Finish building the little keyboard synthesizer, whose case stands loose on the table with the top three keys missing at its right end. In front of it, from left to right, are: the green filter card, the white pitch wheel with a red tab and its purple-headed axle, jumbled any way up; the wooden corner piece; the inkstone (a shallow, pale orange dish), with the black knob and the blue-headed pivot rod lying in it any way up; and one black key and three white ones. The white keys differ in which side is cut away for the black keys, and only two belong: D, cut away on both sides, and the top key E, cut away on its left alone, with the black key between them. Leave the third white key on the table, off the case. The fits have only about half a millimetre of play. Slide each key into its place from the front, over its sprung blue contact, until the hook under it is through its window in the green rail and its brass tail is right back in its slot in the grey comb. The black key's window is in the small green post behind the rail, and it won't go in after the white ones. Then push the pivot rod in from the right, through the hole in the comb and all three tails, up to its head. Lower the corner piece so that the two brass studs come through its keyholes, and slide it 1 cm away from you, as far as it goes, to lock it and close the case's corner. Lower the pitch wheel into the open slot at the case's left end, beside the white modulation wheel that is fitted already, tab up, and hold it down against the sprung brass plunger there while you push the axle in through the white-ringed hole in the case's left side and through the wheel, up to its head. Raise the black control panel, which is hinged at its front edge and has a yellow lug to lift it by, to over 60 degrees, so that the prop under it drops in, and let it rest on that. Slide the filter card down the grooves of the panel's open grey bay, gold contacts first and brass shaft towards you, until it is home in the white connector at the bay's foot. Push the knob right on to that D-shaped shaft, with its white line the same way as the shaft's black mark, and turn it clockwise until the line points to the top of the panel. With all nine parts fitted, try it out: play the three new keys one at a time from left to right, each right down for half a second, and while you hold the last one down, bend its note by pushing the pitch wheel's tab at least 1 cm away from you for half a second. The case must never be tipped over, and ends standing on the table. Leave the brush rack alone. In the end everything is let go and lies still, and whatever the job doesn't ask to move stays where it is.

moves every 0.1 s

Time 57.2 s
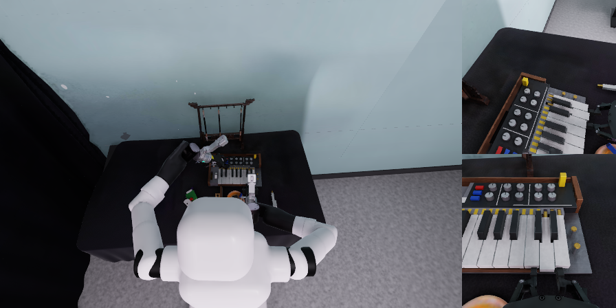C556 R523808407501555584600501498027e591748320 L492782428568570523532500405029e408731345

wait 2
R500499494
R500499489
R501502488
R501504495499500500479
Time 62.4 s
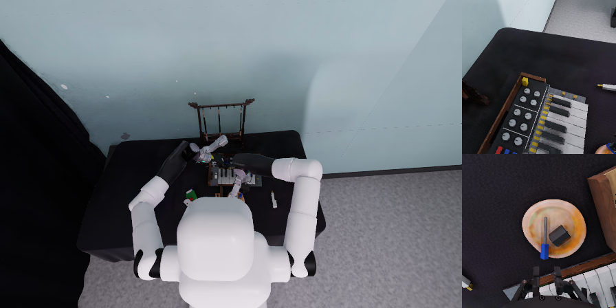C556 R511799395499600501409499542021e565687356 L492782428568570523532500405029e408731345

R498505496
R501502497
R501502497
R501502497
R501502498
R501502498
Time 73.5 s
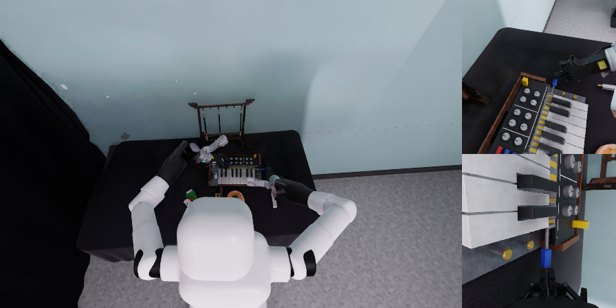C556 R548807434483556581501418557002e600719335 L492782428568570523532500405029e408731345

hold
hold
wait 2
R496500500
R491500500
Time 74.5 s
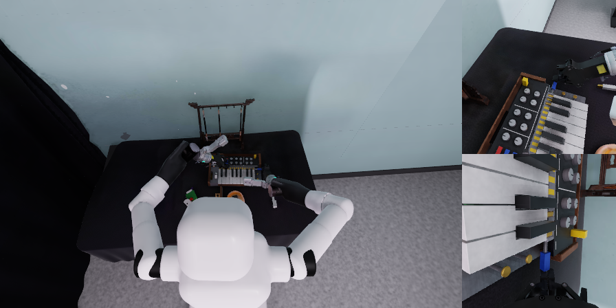C556 R544806434484556581501418557002e598719336 L492782428568570523532500405029e408731345

R492500499
R492501499
R492501499
R492501499
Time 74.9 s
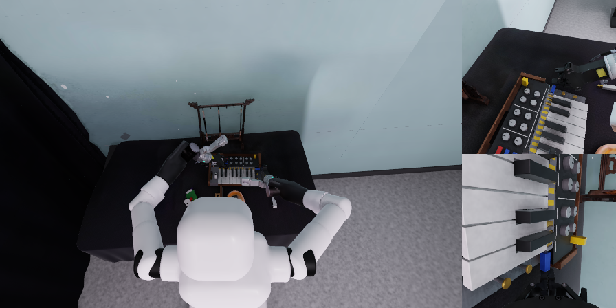C556 R541806435484556581501418557002e597720337 L492782428568570523532500405029e408731345

R495500499
R498500499
hold
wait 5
R504488494 L488500496500493500500
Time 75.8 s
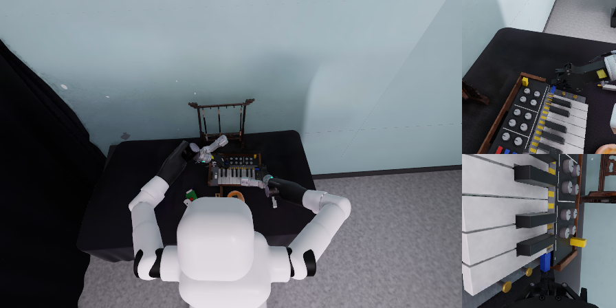C556 R540806434483556581501418557002e597720337 L491782428567570524534500406029e407732344

R510475488 L476500493501486499500
R509480493 L481501493501491499500
R497483492498503502500 L483502492500491499500
R484481485495505504500 L478500493501487499500
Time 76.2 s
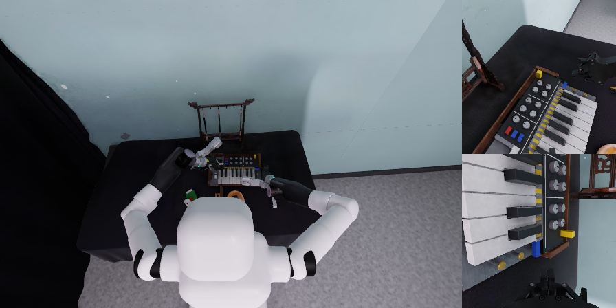C556 R541798429485558580505420560002e601716334 L483782426563569537549501413029e399736337

R484481490497503503500 L480502493500490499500
R482491488496504504522 L483502492500491499500
R477498482494506506522 L481500493501489499500
R471499481494505507515 L480501492500490499500
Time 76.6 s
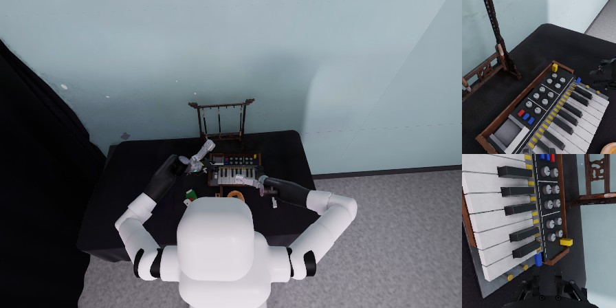C556 R532794423486563577515425564022e600717335 L475782424557568546562501422029e394741329

R472500481494506507500 L480501492500489499500
R471500479493507507500 L479501493500488499500
R472501480494505506500 L481502492500490498500
R472501481494505506500 L480502492501489499500
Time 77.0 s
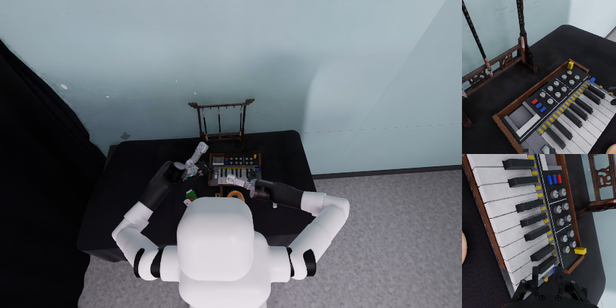C556 R521794415487568572529433568023e597722336 L467782422550566556574501433029e391746321

R472502479493507506500 L478502492501488499500
R472500480494506506500 L482501491500489499500
R483501488494514515500 L477502491500487499500
R495501496495524523500 L474501490501485498500e495508476
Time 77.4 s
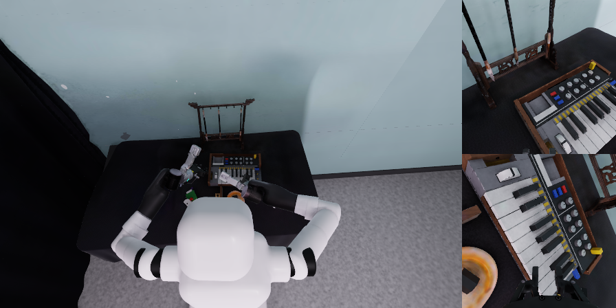C556 R513793410487571569552445566023e592732335 L457782420539565565586501448029e391751312

R501505498494527525500 L471502488500484498500e495507474
R500507497493526525500e495528480 L469501489501484499500
R501505498494527526500e494524482 L483502493500490499500
R501502499494527525500 L497502496
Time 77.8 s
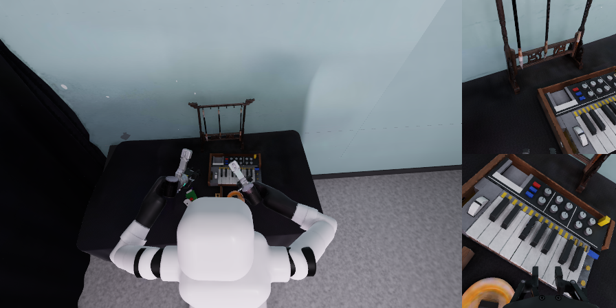C556 R513794410487571569589477540023e589745327 L448782417528564572593500464029e390753304

R489504489493519516500 Le494494501
R476503481493511508500 Le492492502
R468502477493508507500
R468500478493508507500
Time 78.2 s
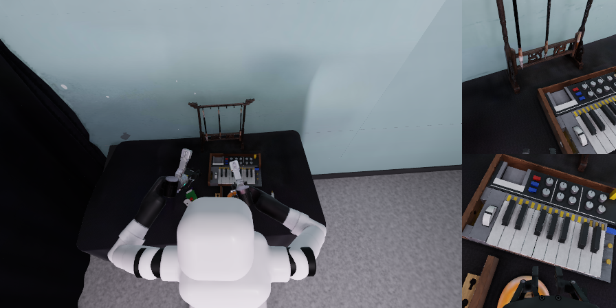C556 R506794404490576565596491525023e582752325 L448782417528564572593500464029e389752305

R468501478493508506500
R468501478494508506500
R469502478494508506500
R476499483495508503500 Le493492502
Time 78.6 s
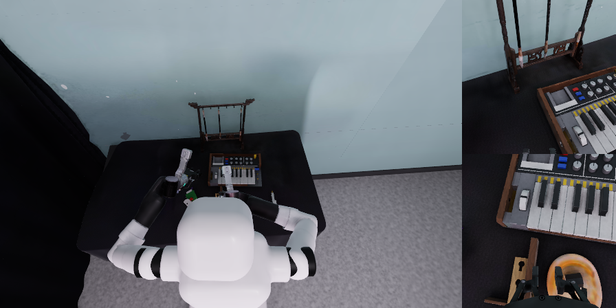C556 R489797391487583555599508513023e574748334 L448782417528564571593499464029e388752305

R491494497499508498500e490422564 Le492492503
R494492503501505498500e484453535
R491495500
R494503499500501500500
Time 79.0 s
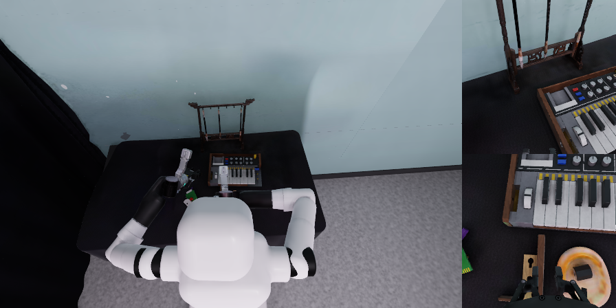C556 R486795390491583555600507506023e571729350 L448782417528564572593500464029e387750305

R496509497499502500500e491490507
R496510497499502500500e491487509
R497504501500501500500
R497505500 Le494494502
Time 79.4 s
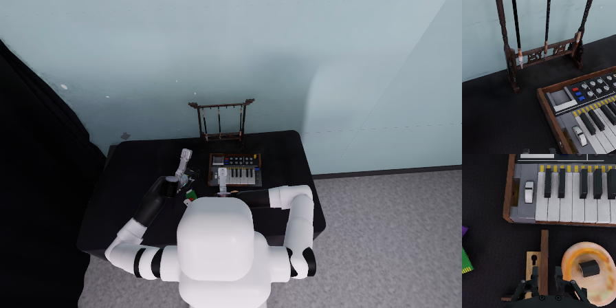C556 R484798388492584553600508503023e568727352 L448782417528564571593499464029e387750306

R497507499500501501500e493489506 Le494493502
R497508498e492486508
R499503502501501499500
R499501502
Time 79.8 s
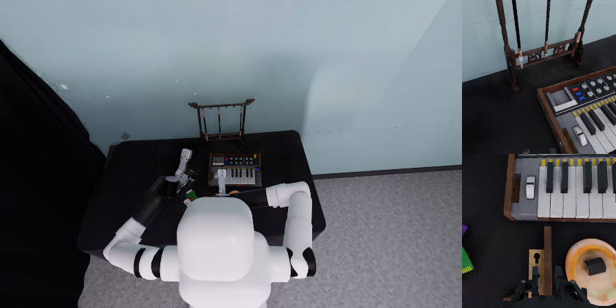C556 R483800387491584553600509502023e565724354 L448782417528564572593500464029e386749306

hold
R501501501
R502500501
R502500501
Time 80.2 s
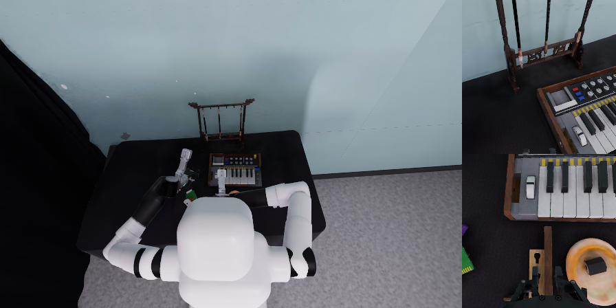C556 R483800387492584553600509502023e565724354 L448782417528564571593500464029e385748306

R501500502
hold
hold
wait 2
R500505502500499497500
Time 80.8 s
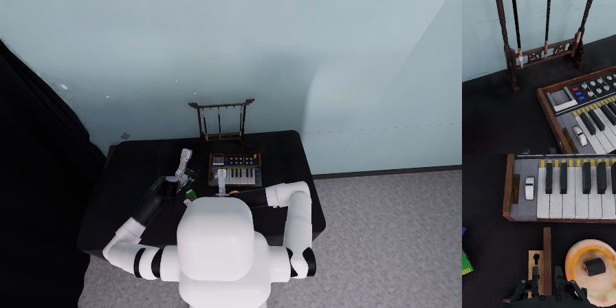C556 R483801388493584553600508502023e564724354 L448782417528564571593500464029e385748306

R500509504500499494500
R500510504500500494500
R499507504500500496500e485488506
R500506503e488486506
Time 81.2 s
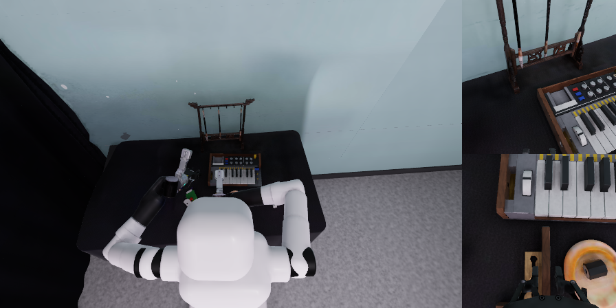C556 R484804389498585552600501502023e560722355 L448782417528564571593500464029e385748306

R499503507
R500505505501500499500
R499506504
R499505502
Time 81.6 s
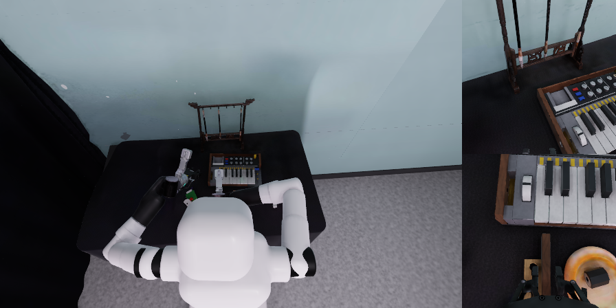C556 R484806391499585553600500502023e558721356 L448782417528564571593500464029e385748306

R499502500
hold
hold
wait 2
R499501499500499500477 L515500504500509501500
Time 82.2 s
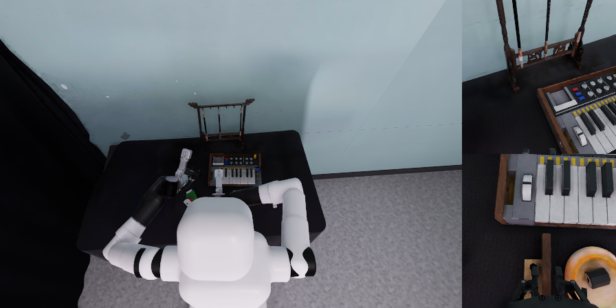C556 R483806391499585553600500502018e558721356 L450782417530564571592499462029e385748307

R500500500500499500477 L530500509499517501500
R500500500499500500487 L533499512499519502500
R500500500499500500489 L533498513499519502500
R500500500500500500489 L534498512499519502500
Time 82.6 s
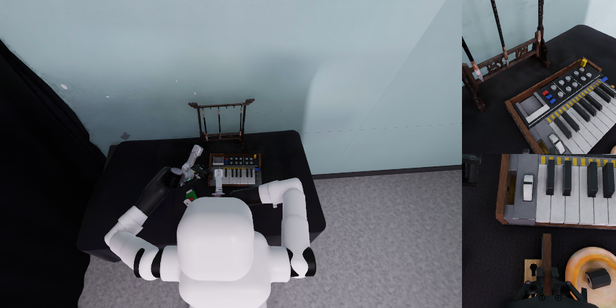C556 R483806391499585553600500502012e558721356 L463783420547566558578500438029e387742319

R500500499500500500489e497493502 L534497513500519502500
R500494500e498489503 L535498513499519502500
R501488500 L534498513499519502500
R501475502 L531497512500518502500
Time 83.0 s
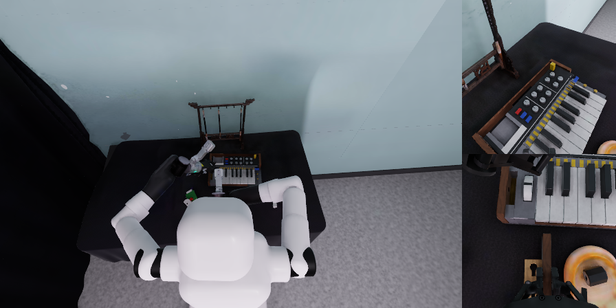C556 R484803391499585552600499503012e558718357 L477783424560568542558500418029e393736332

R502465503 L528498511500516502500
R501466505 L522498509499512501500
R513478512 L521499508499511501500
R526487517 L521500508499512501500
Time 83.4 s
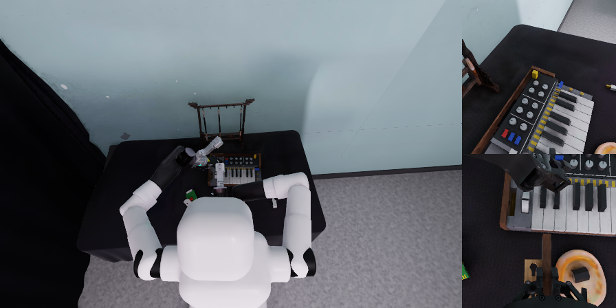C556 R487793393499585552600500503012e563712357 L487782427566570529541500409029e401731341

R533490520501502500490 L524499507499513501500
R520493513 L515499506500508501500
R520496513 L506499503
R526497516
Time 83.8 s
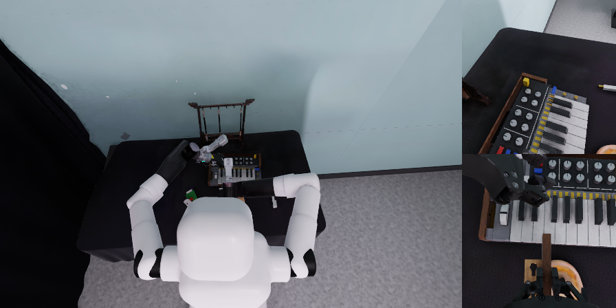C556 R497791399499585553600500503012e572709355 L492782429568570523532500405029e407728346

R534496521500502500490
R522496514
R521496513
R526496516
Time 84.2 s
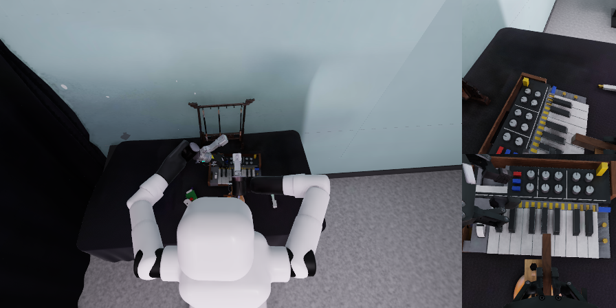C556 R507790405499585552600500502012e580707352 L492782429567570523532500405029e407728346

R534496521501502500490
R523496515e516503491
R522497514e516504491
R526498515
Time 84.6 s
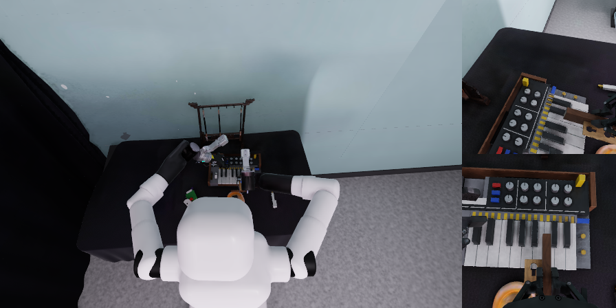C556 R518790410500585553600499501012e587707348 L492782429567570523532500405029e407728346

R533496520500503501490
R522495515
R522496515
R526496517e513503490
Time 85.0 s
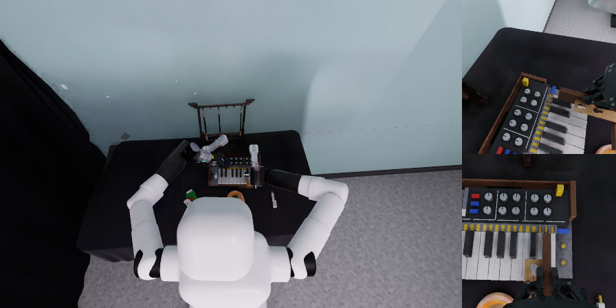C556 R528789416500585553600500500012e592706344 L492782429567570523532500405029e407728346

R534495521e515504488
R521498513
R516508511
R514516510
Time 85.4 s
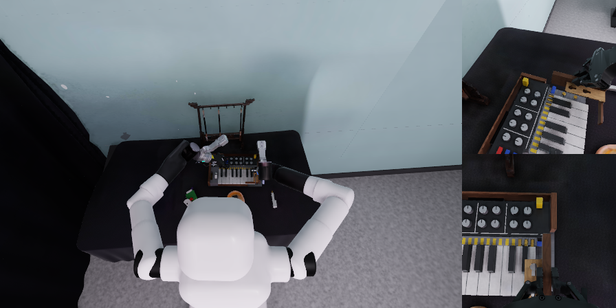C556 R537790422500585553600500500012e596707341 L492782429567570523532500405029e407728346

R517518508500502500490
R509517504
R502515502
R499513500
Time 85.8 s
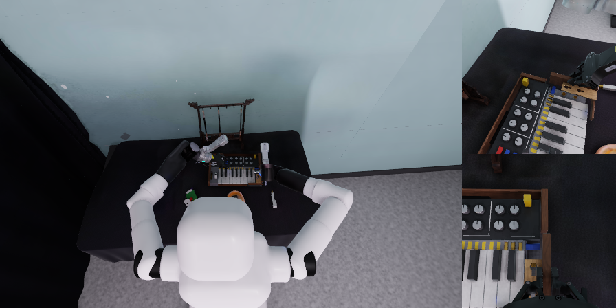C556 R540796423501585553600500498012e596710341 L492782429567570523532500405029e407728346

R499510500e498510500
R499508501e499509499
R499508500
R499507501
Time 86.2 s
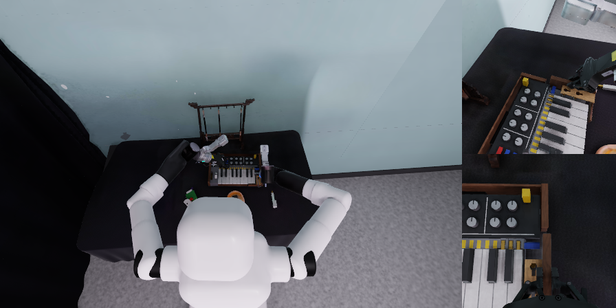C556 R541800423501585553600500498012e595712341 L492782429567570523532500405029e407728346

R498504501
R499504501
R499504501
R499503501
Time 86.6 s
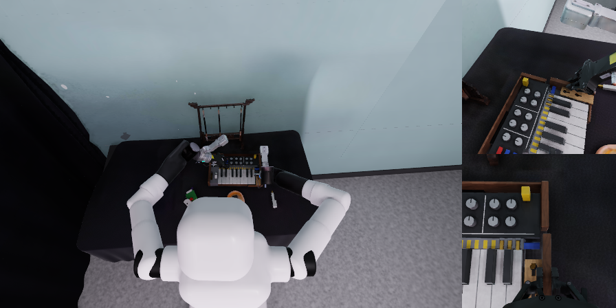C556 R540802423501585553600500498012e595713341 L492782429567570523532500405029e407728346

hold
R499499501
hold
hold
hold
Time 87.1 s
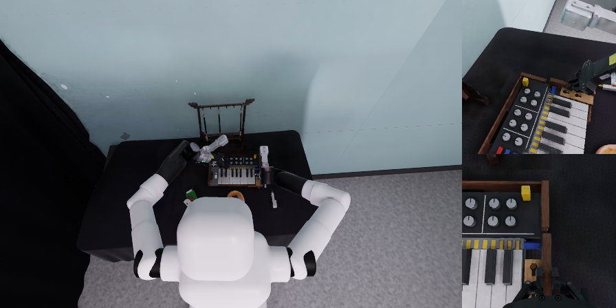C556 R540802423501585553600500498012e595714341 L492782429567570523532500405029e407728346

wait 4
R499503500
R499505500501499501490
R500505500
R501505499
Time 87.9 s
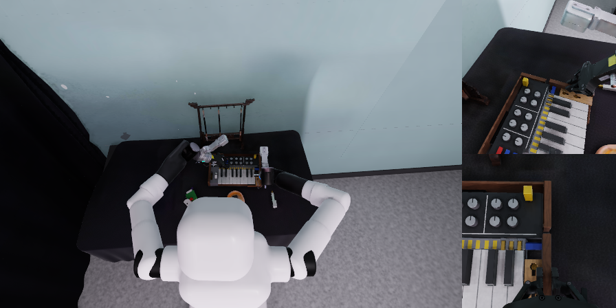C556 R540803423500584554600501499012e595714341 L492782429567570523532500405029e407728346

R500503500
R500502499
hold
R501502499
R501502499
R501502500
R501502500
R500502500
R500502500
R499502500
R499502499
R499502498
R500503499
R500504499
R500504499
R500504499
R500504499
R500504499
R500504498
R500503498
R500504498
R500504498
R500504498
R500504498
R500504498
R500503498
R500503498
R500501498
R500498498
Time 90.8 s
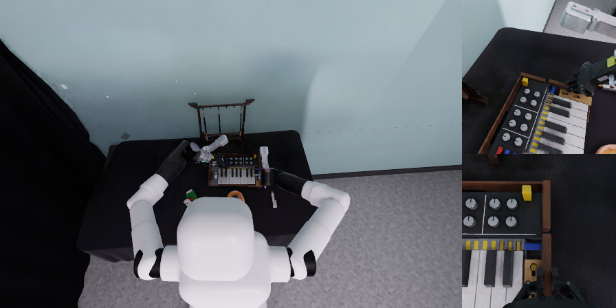C556 R540804424500584554600501499012e595714341 L492782429567570523532500405029e407728346

R500496499
R500495500
R500496501
R501497502
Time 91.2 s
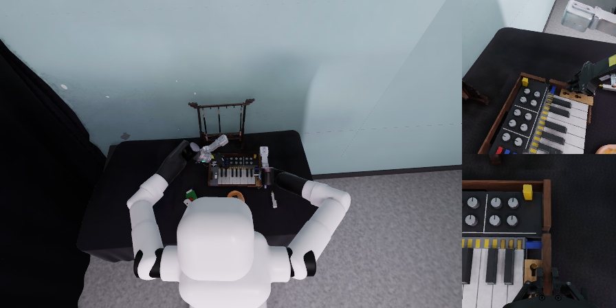C556 R540803423500584554600501499012e595714341 L492782429567570523532500405029e407728346

R501498501
R501498501
R500498501
R500498502
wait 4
R501502500501500500490
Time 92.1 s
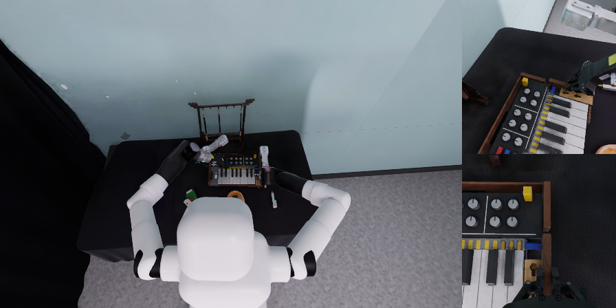C556 R540802424500584554600501499012e595714341 L492782429567570523532500405029e407728346

R501504500502501500490
R500505498
R500505497
R499503498
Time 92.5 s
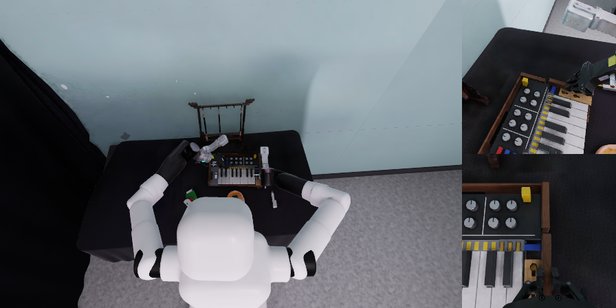C556 R540803424500583556600501498012e595714341 L492782429567570523532500405029e407728346

R499503498
R500503498
R501502498
R501502499
R502502500
R501502500
R500501501
R499501500
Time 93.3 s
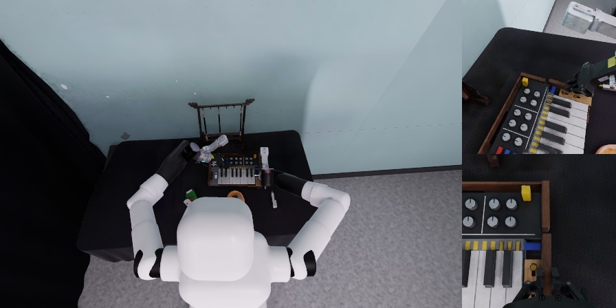C556 R540804424500583556600501498012e595715341 L492782429567570523532500405029e407728346

hold
R499501499
R499501498
R500502498
R501502498
R501501500
